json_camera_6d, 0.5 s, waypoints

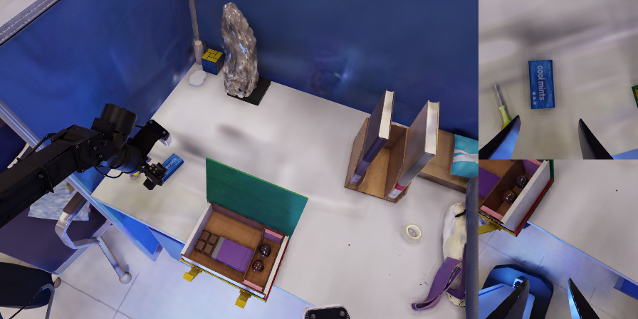R 138 323 558, -5 -8 100, 100 -7 4, 40. L -211 20 762, 31 19 93, 74 57 -36, 61. Camera 747, 0 -51 -86
{"right": {"position": [0.138, 0.323, 0.558], "rotation": [-0.071, -0.994, -0.078, 0.996, -0.075, 0.042], "gripper": 0.040}, "left": {"position": [-0.211, 0.020, 0.762], "rotation": [0.596, -0.802, -0.034, 0.743, 0.566, -0.357], "gripper": 0.061}}

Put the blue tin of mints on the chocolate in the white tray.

{"right": {"position": [0.138, 0.323, 0.558], "rotation": [-0.071, -0.994, -0.078, 0.996, -0.075, 0.042], "gripper": 0.040}, "left": {"position": [-0.221, 0.007, 0.771], "rotation": [0.543, -0.840, -0.003, 0.797, 0.517, -0.312], "gripper": 0.061}}
